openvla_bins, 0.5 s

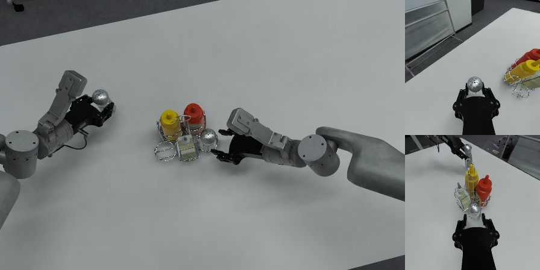R 47 18 986, -74 -10 67, 36 -89 27, 46. L -247 -77 994, 41 -47 78, 85 50 -15, 38. Camera 1030, 0 -29 -96

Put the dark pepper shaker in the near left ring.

122 110 84 128 113 92 131 162 168 105 128 132 144 86
